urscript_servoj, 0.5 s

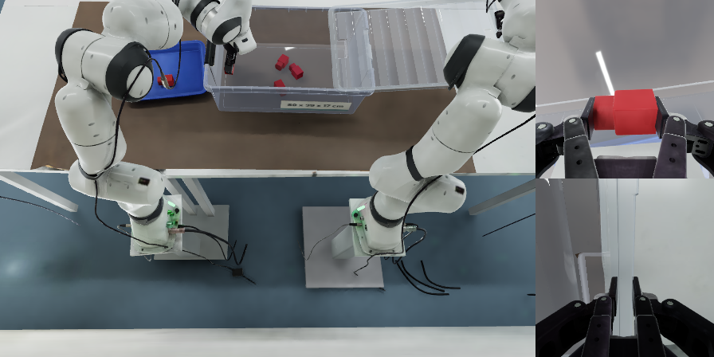R joints -20 17 -16 -87 0 107 -35, 549 -794 239, 0 -9 -100, 0 -100 9, 18. L joints -15 18 -21 -110 19 124 58, 540 145 70, 4 18 -98, -98 18 -1, 57. Camera -306 4 1070, 36 -1 -93, 1 -100 1
servoj([-0.3575, 0.2946, -0.2841, -1.5186, 0.0021, 1.8716, -0.6138]) # right
rq_move(205) # right
servoj([-0.2704, 0.3066, -0.3601, -1.9195, 0.3266, 2.1589, 1.0144]) # left
rq_move(93) # left

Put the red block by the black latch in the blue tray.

rq_move(255) # right
servoj([-0.2154, 0.0290, -0.3610, -1.8328, 0.1527, 1.8163, 1.0971]) # left
rq_move(208) # left
